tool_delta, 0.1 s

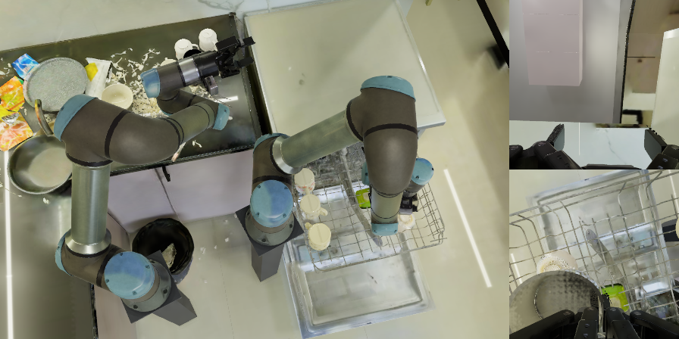R 480 1614 509, 0 100 0, -100 0 8, 5. L -5 1159 818, 93 1 37, 0 100 -1, 87. Camera 1489, 0 93 36, 100 0 0

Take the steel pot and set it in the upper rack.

R523519570500500483495 L500500500500500500501
